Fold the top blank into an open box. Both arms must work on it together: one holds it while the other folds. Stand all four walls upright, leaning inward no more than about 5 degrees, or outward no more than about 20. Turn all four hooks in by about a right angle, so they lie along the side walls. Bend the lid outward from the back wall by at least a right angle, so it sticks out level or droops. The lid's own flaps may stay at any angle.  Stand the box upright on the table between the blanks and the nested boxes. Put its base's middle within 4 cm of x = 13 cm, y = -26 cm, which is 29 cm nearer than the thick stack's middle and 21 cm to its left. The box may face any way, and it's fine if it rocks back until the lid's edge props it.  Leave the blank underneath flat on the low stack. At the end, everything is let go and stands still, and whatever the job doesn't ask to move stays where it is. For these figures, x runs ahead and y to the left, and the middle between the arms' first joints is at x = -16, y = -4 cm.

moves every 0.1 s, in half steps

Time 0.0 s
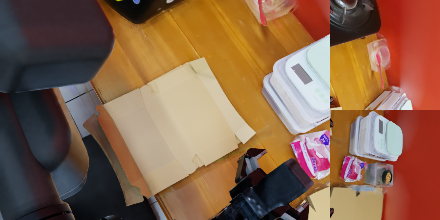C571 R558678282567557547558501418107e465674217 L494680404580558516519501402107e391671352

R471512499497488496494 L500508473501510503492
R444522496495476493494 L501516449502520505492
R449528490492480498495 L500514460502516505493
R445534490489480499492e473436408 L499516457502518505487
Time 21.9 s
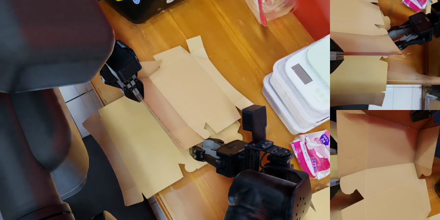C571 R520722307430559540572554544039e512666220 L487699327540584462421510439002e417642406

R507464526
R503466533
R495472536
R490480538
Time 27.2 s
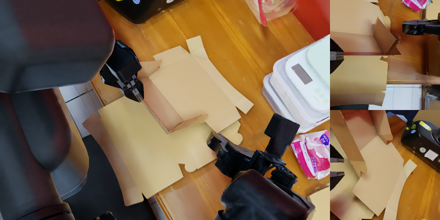C571 R528707307463567565581558487015e500671218 L487699327540584462421510439002e417642406

R531516522493538510511
R531518522494538508508
R542520514491544509511
R544522515492548512508
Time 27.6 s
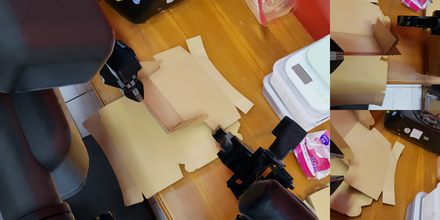C571 R534712312479569569570560462029e498673223 L487699327540584462421510439002e417642406

R537526519495548513511
R527528518497542514508
R517528520498538513506e453518548
R517530520498538513500
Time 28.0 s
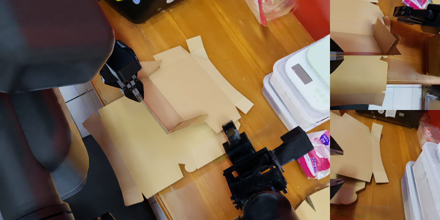C571 R541718315494570571551563441038e490676232 L487699327540584462421510439002e417642406

R512532520499538515500
R510532521501536516500
R507532517500534513500e461504520
R504528513499530511500e471502499
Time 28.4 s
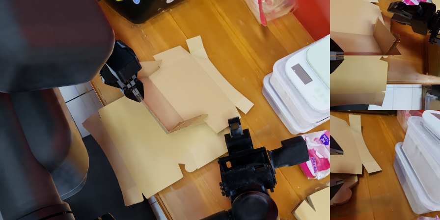C571 R544724318506571570529566431039e481678240 L487699327540584462421510439002e417642406

R497524505498518508500
R497518505499508506500
R503514508501506503500e508498479
R506514505e513498471
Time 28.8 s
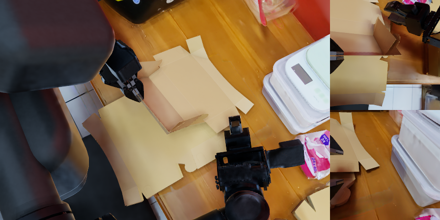C571 R544727320509571570521567429039e480678238 L487699327540584462421510439002e417642406

R501520498497502501500
R501516503
R502512505499504502500e514498478
R504510506e519496471
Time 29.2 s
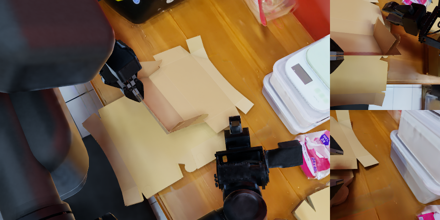C571 R545729321510571570519567429039e482678235 L487699327540584462421510439002e417642406

R499512497
hold
hold
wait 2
R490500515501502503500
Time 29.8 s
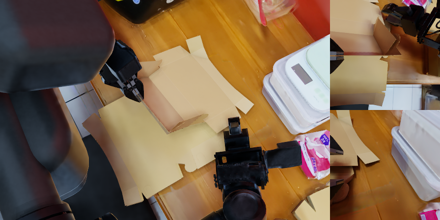C571 R545731321510572569519566428039e483678233 L487699327540584462421510439002e417642406

R476504530
R472500533
R478494525e504498484
R492486516500502500483e516496472
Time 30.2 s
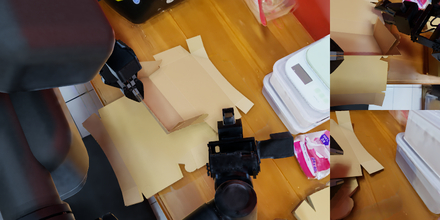C571 R541730327510572569516567428037e482678234 L487699327540584462421510439002e417642406

R495490506498498499483 Le505488507
R494496508499498497473 Le507486508
R490502511501500498482
R489504508500500500482e515494474
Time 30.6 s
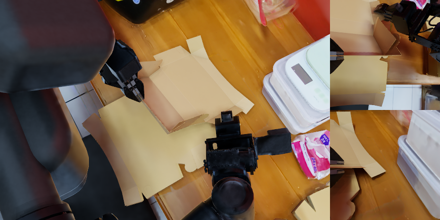C571 R540729328510572569517567428008e482678232 L487699327540584462421510439002e418640407

R493504501500500500492e524492465
R496506494
R496504498
R501490503505498491500 L496502500
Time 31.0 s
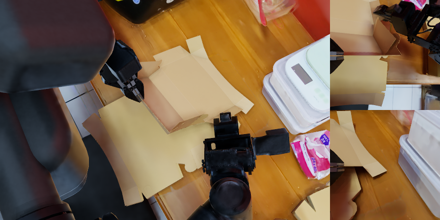C571 R539730328510572569517567428002e485677228 L487699327540584462421510439002e418640407

R502478505509498482499 L493502496
R500468500510498476499 L490504493
R498466499511498474499e489490454 L489506490
R500460496509496469499e493488452 L492508489e506498501
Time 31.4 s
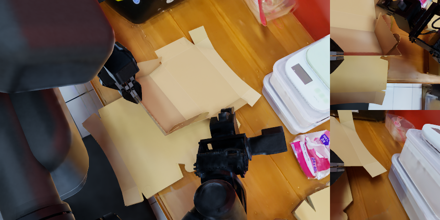C571 R540723329520564574529569433002e483676222 L485699327540584462421510439002e417641407

R501458494504496466499 L496510487e509500500
R503452490502498465499 L500514487
R504450488500498464499 L505516485
R515458470488498474499 L522518471501502498499
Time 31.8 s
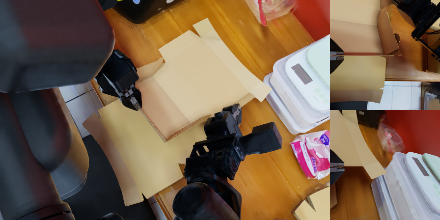C571 R542713327535556575547558434002e481673214 L486702323540583462421510440002e421644405

R526466453477500484499 L537520458
R531472457481500488499 L534514459501502498499
R537476458479500492499 L536510455
R540486447472500497499 L540512448501502498499
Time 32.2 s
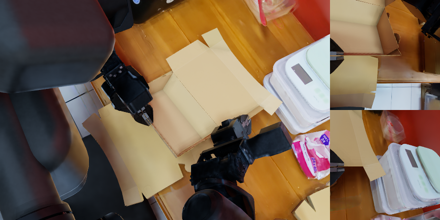C571 R547710317538566565550544426002e486671210 L493705314540583462420511441002e431653398

R541484454478500495499 L540510453e561528464
R540486453479500494499 L536512451501504498499e563522464
R540490444474500494499 L542516447504504497499
R535490453479500494499 L535512453
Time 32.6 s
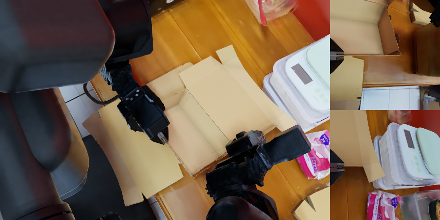C571 R554708307540575553551530419002e493669209 L501708305541583463420513442002e442659389

R532492454476498490499 L532516451501502498499
R531498444471496486499 L534520446e556508461
R525496459481498488499e513492493 L526514457501502498499e549500473
R524498456479498487499e508494493 L527514460504504497499
